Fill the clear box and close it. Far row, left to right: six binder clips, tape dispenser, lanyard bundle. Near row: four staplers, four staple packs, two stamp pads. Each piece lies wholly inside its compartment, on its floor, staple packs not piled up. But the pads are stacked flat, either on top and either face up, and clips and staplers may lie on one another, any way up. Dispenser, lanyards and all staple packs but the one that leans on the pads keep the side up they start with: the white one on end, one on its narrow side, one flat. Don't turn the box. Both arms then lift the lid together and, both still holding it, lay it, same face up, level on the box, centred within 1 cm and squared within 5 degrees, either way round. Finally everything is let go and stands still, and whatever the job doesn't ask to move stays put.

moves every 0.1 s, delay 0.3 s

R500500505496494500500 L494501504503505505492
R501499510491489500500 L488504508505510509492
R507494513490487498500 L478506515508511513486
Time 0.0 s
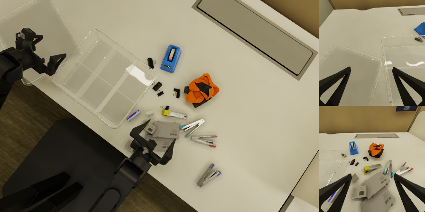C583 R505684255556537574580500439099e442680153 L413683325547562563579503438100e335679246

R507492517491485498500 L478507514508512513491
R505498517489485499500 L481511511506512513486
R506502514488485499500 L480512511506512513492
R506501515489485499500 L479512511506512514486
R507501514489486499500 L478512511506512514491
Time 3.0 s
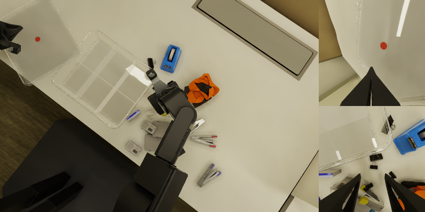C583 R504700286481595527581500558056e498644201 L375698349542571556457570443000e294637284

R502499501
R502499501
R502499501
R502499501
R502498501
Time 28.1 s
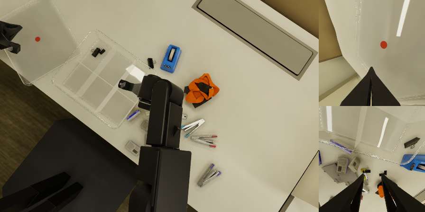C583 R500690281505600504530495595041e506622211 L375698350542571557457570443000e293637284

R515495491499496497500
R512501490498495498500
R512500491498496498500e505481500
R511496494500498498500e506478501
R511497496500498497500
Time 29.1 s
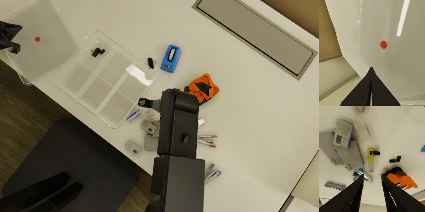C583 R516693270513599498520499598041e511611208 L375698350542571557457570443000e293637284

R505504498
R503499504
R502497505
R502496503
R502496503
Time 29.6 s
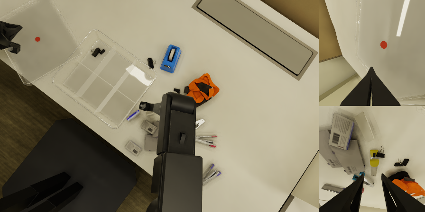C583 R516698268513599496519501598041e511610209 L375698350542571557457570443000e293637284

R501496503
R501496503
R501496503
R501496503
R500497502
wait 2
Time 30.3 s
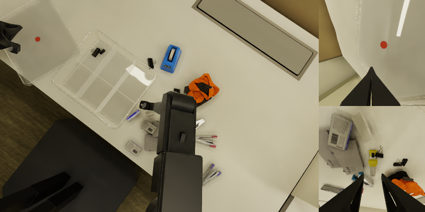C583 R516697269513599497519500598041e510610210 L375698350542571557457570443000e293637284

hold
R501509500500500499495
R502516501500500499495
R501519498
R500518496
R500518493
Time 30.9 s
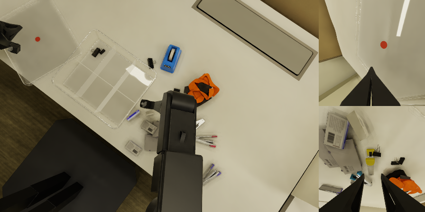C583 R517697270514599499519499598037e510610210 L375698350542571557457570443000e293637284

R499519491
R498519492
R497518493
R498518492
R497519490
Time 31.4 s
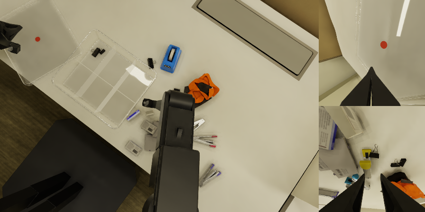C583 R519701271515599499519498598036e509611213 L375698350542571557457570443000e293637284

R497518489
R496517488497500501500
R496516488497500501500
R496516488497500501500
R496516488497500501500
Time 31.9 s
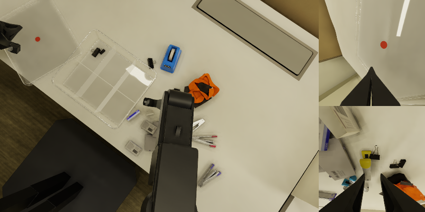C583 R519703272515599500519497598036e508611214 L375698350542571557457570443000e293637284

R496516488497500501500
R497514488497500501500
R497513489497500501500
R497513488497500501500
R497513488497501500500
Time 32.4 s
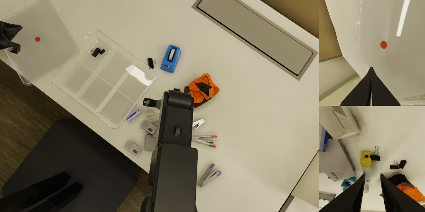C583 R519703272515599501519496598036e508611214 L375698350542571557457570443000e293637284

R497513488497501500500
R495514489497500502500
R494514489497500502500
R494513489497500502500
R493513489497500502500
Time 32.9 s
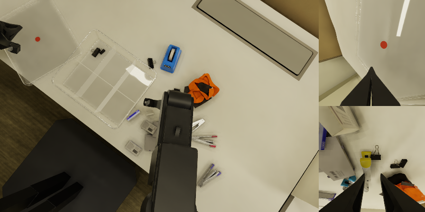C583 R520703272516599500519496598036e508612214 L375698350542571557457570443000e293637284

R494513490497500502500
R493507490498500502500
R493500490
R491495492
R491490494
R493493497
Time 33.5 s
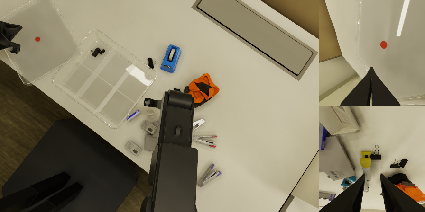C583 R520703271517599499519498598036e508611214 L375698350542571557457570443000e293637284

R495496500
R496497501
R496497501
R496497501
R496497501
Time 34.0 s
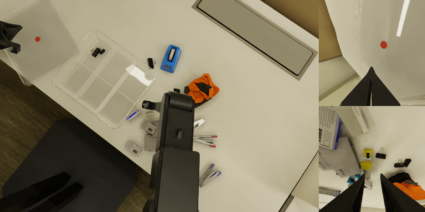C583 R519701269516599497519500598036e509611212 L375698350542571557457570443000e293637284

R497497501
R499498501
hold
hold
hold
R500504499
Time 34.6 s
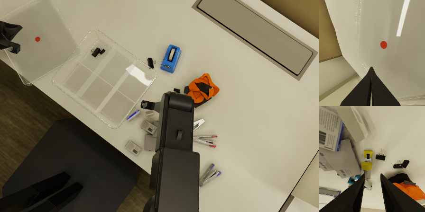C583 R517701269514599498519499598036e509611212 L375698350542571557457570443000e293637284

R500509498
R501511497
R501511495
R500513495
R501515495
R502518493497501499500
R503519492496501498500
R502519492496500498500
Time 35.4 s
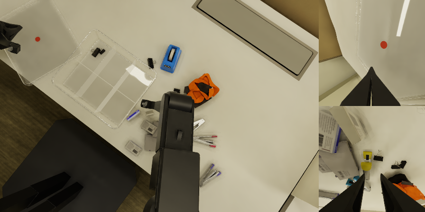C583 R517702271512599501519497598036e509611212 L375698350542571557457570443000e293637284

R501516491497500499500
R501514491497500499500
R501514490497501499500
R501514490497501499500
R500514490497501499500
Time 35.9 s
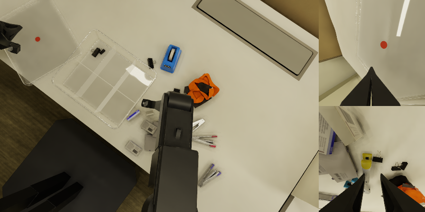C583 R517703271513599501519497598036e508612213 L375698350542571557457570443000e293637284

R500514491497500499500
R500514491497500500500
R499514490497501500500
R500513490497500499500
R499513491497500499500
R498513491497500500500
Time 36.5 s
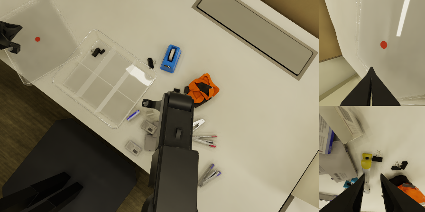C583 R518703271513599501519497598036e508612213 L375698350542571557457570443000e293637284

R498514490497500500500
R499513491497500499500
R499513491497500499472
R498513491497500500472
R498513491497500500485
R498513491497500500500
R498513491497500500500
R499513491497500500500
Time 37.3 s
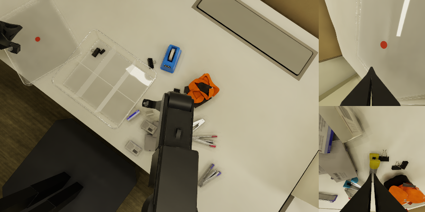C583 R518703271514599501519497598004e508612213 L375698350542571557457570443000e293637284

R498513491497500500500
R498502491497500499500
R498491491497500499500
R496474494
R498458498
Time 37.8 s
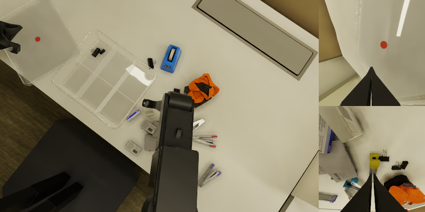C583 R518703271514599500520497598004e509612212 L375698350542571557457570443000e293637284

R492456509503496501500
R486456520507493501500
R475466521507490501500e504477501
R470473518507488502500e502479503
R473477514505487500500
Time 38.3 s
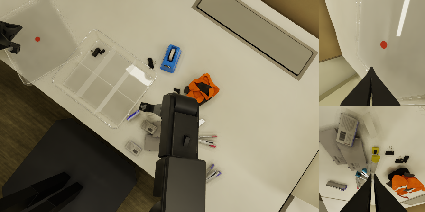C583 R516693267513599496519501598005e512608208 L375698350542571557457570443000e293637284

R471482514505488501500
R467487515506488502500
R465488518507488502500
R464490519507487501500e495492512
R461493519506486501500e494493515
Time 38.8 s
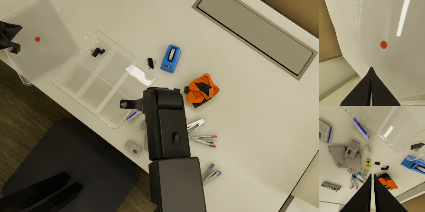C583 R500684274506600508501492600005e512603209 L375698350542571557457570443000e293637284

R464493517505485500500
R464493518506487501500
R465494517506487501500
R463495516506486502500
R462496514506487502500
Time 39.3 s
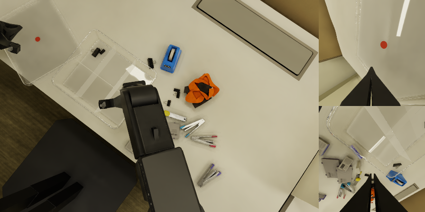C583 R485683280500599517484483597005e511603212 L375698350542571557457570443000e293637284

R462497514506487501500
R462497514505487501500
R461499513505487502500
R461499513506487502500
R462500511505487501500
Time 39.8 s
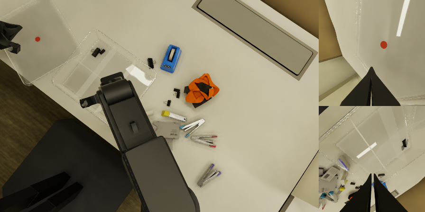C583 R469681288492596526467472590005e507604218 L375698350542571557457570443000e293637284

R461501511504486502500
R460501511504486502500
R462500511505488501500e486506517
R463499511506488501500e485506516
R459501511505487503500
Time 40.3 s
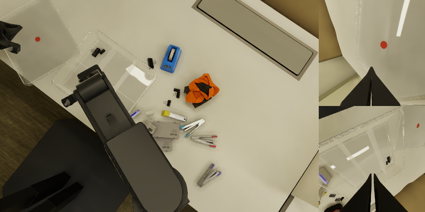C583 R451681294481593532452463579005e502604226 L375698350542571557457570443000e293637284

R460500511505487503500
R476501507503492500500
R483502506502494499500
R483502508503494500500
R481502509503494500500
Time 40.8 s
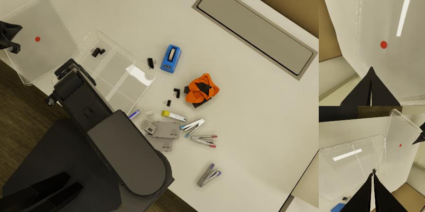C583 R432680300469588536439453564005e495606233 L375698350542571557457570443000e293637284

R486501507502495500500
R493506505501497499500
R498509506501498498500
R495510505
R493510504501498499500
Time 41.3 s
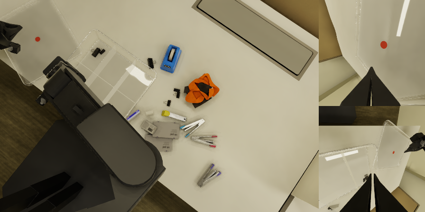C583 R426680302464586536435450557005e491607237 L375698350542571557457570443000e293637284

R494509504
R497509503501499499500
R496508504501498499500
R497507503
R498505503
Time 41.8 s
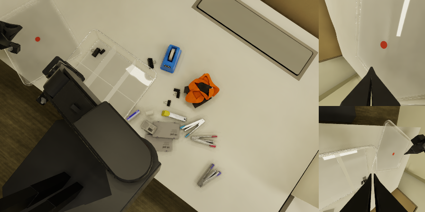C583 R423683303463586536434448554005e489608238 L375698350542571557457570443000e293637284

R500503502
R500503502
R500503502
R500503502
R500502501
hold
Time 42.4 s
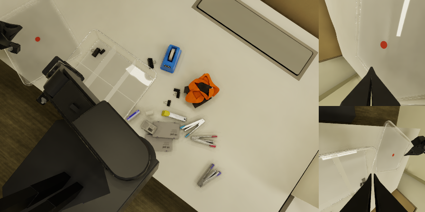C583 R422684303463586536433448554005e488609239 L375698350542571557457570443000e293637284

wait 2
R510501496499503500500
R521501492497507499500
R531500488495510500500
R536498485494511501500
R533495485495511501500
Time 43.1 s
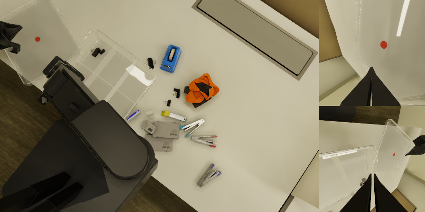C583 R424686303465587536433450555005e488609238 L375698350542571557457570443000e293637284

R529494486496511501500
R528495485495510501505
R530496485495510501505
R531496486496511501506
R532495486496511501500
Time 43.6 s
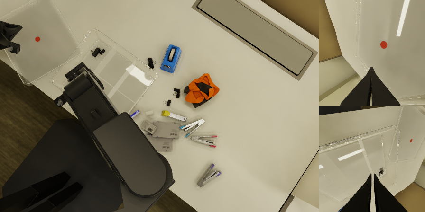C583 R442687297475591533444459572006e497609231 L375698350542571557457570443000e293637284

R531496485495511501500
R532496486495511500500
R533496487495512500505
R536497487495513500505e513503479
R539498489496513500505e512504478
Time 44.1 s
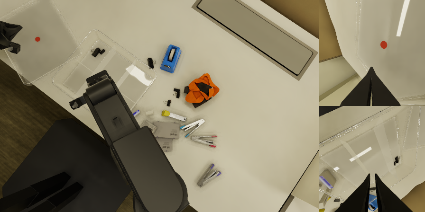C583 R458688290483594528458467585012e503608222 L375698350542571557457570443000e293637284

R537499488496513501500
R537498487495513500505
R538497488495513500500
R539497488496513500500
R540496488496514499500
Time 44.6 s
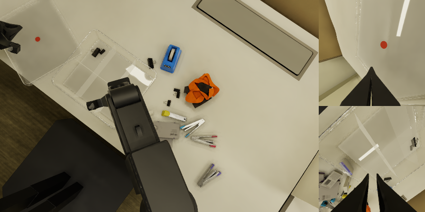C583 R476688283490597520476478595019e509609214 L375698350542571557457570443000e293637284

R540495488496514499505
R539495489496513499505
R539495489496513499505
R541494489496514499500
R541493489496514499500
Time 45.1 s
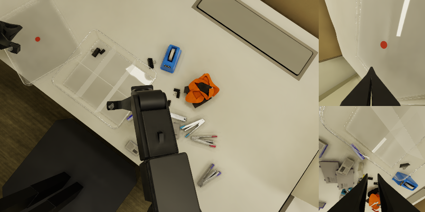C583 R492689276496599512495488599025e512608209 L375698350542571557457570443000e293637284

R542492490496514499500e504484497
R529490497499509500500e503483499
R530491497499507497505
R526496495498507498505
R527499493498508498500
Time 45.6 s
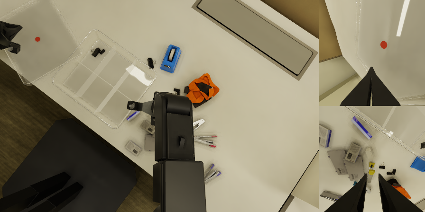C583 R507691270498600503514497599027e513607207 L375698350542571557457570443000e293637284

R519496497500505499500
R511499500501503499500e500491503
R509502500e499493505
R508501500
R508498504501502500500
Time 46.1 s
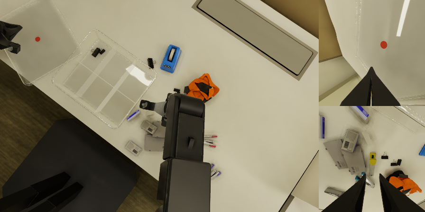C583 R514693268500600501521499598031e513605207 L375698350542571557457570443000e293637284

R507500503
R505502503
R504502503
R503502503
R502501502
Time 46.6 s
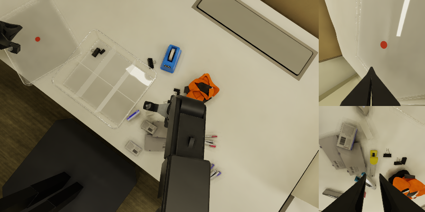C583 R517696267499600500524500597031e512605209 L375698350542571557457570443000e293637284

hold
hold
hold
hold
R496503499500503500500
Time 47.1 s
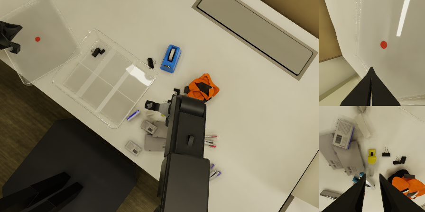C583 R517696268500600501524499597031e512605209 L375698350542571557457570443000e293637284

R492506499500506499500
R489510499500505502505
R493510500501502503505
R498508502
R498509502
R498506502
R498505502
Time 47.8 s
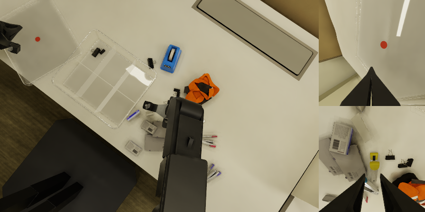C583 R516701266501600500529500596035e511608209 L375698350542571557457570443000e293637284

R500505502
R500506501
R500508501
R500508501
R500508501
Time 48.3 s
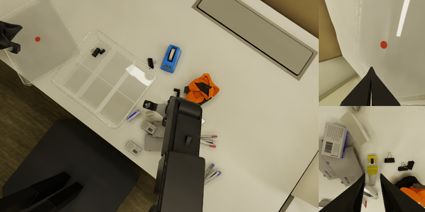C583 R515704267500600501529499596035e510610210 L375698350542571557457570443000e293637284

R500505500
R500503500
hold
hold
hold
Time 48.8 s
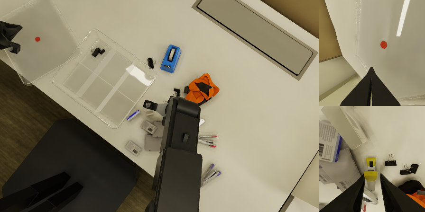C583 R515707268500600501529499596035e509611212 L375698350542571557457570443000e293637284

hold
R499500500500500500473
R500500500500500500473
R499500500500500500485
R500500500500500500491
R499500500500500500491
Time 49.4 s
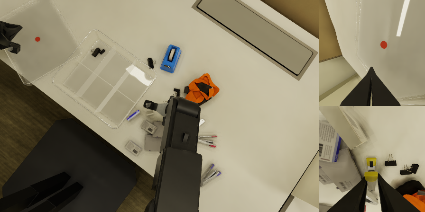C583 R515707268500600501530499596020e509612212 L375698350542571557457570443000e293637284

R500500500500500500491
R499489500
R499479500
R496463504
R498450507503498500490
R492449516507494501490
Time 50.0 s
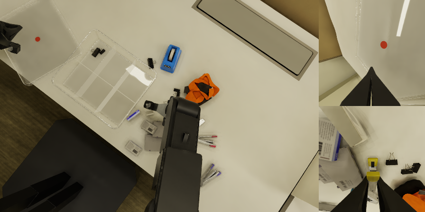C583 R515706266501600498530502596018e510610211 L375698350542571557457570443000e293637284

R482458520508491502490
R470470517507489503490
R468473517507488503490
R469473519508488503490
R471475520508488502490
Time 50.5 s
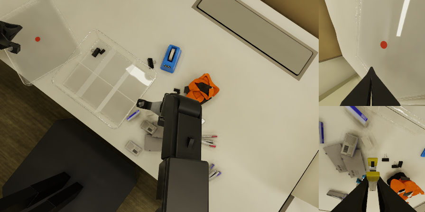C583 R508692269499600501521499598018e513605208 L375698350542571557457570443000e293637284

R469480520508487502490
R466484521508487502490
R462485522508487502490
R462487520508486502490
R463489519508486503490
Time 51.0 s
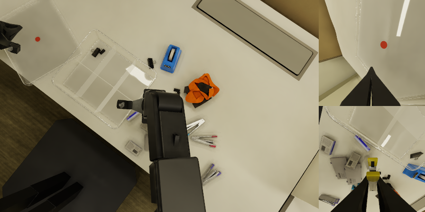C583 R495688273493599508505492600018e512604208 L375698350542571557457570443000e293637284

R463491517507487503490
R463492516506487502490
R463492515506486502490
R463492515507486503490
R464494513506487502490
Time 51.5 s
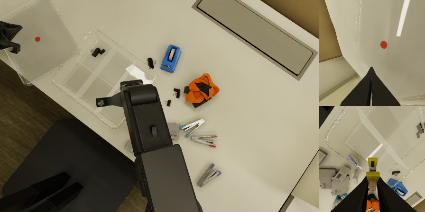C583 R477686283486597517483480597018e509605215 L375698350542571557457570443000e293637284

R465495512505487502490
R463494513506486502490
R464494513506487502490
R464494512506487502490
R465495512506487502490
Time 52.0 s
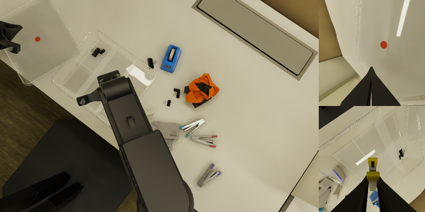C583 R462685289478595523467471590018e505606221 L375698350542571557457570443000e293637284

R464495511505486502490
R465495512505487502490
R465494513506487502490
R469494514506488501490
R471495513506489501490
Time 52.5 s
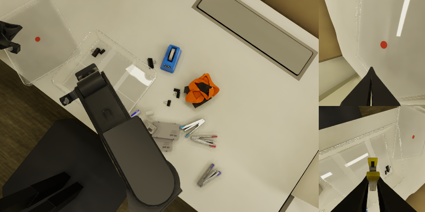C583 R442685295466591525449460576018e498607230 L375698350542571557457570443000e293637284

R485495511504494500490
R489495510503495499490
R489496512504494500490
R487496512504494500490
R491494510503496499490
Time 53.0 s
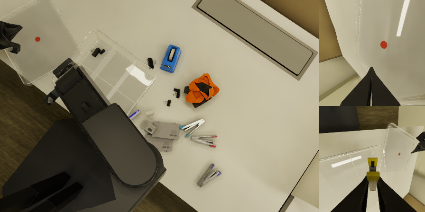C583 R428685299459588525439453564018e491607237 L375698350542571557457570443000e293637284

R497499508502497499490
R500502508502498499490e497503502
R501503507e497504502
R497502505502499501490
R494503504
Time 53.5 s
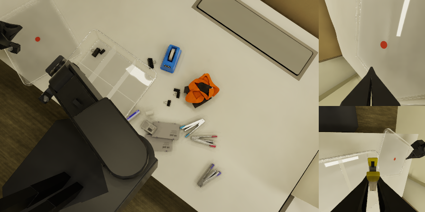C583 R423686302457586525434450556018e487608240 L375698350542571557457570443000e293637284

R496504504501499500490
R496504505501498500490
R498502504
R502502502
R502500501
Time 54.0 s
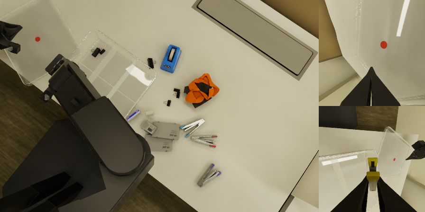C583 R420687304455585526433448553018e485609241 L375698350542571557457570443000e293637284

R502500501
R502500501
R502500501
R502500501
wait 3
R500506498
R499513496
R500520496
R501520498
R502513501
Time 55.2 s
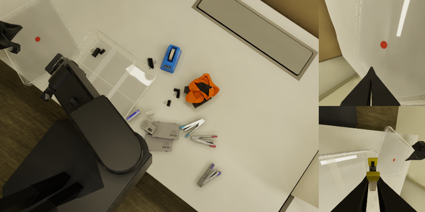C583 R420689304455585526433448553018e484610241 L375698350542571557457570443000e293637284

R499509502
R497508501
R498509499
R498509499
R499508500
